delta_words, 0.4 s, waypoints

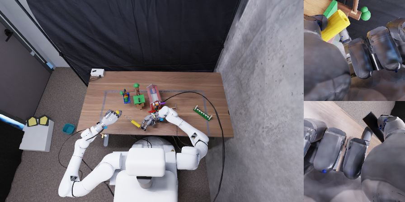R -97 1361 421, -39 40 -83, 27 -81 -52, 14, tips -53 -151 231, -51 -173 231, -28 -145 135, -6 -146 132, 13 -153 122. L -291 1179 497, 5 60 80, 57 -67 47, 21, tips -68 152 215, -69 183 217, -37 152 123, -16 154 122, 3 162 113. Camera 1455, -2 89 46, 100 2 0

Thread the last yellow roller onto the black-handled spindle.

R right 0 tipaway 0 close 14t500500500i500500500 L right 4 down 40 away 17 tipaway 0 close 21t500500500i500500500r500500500
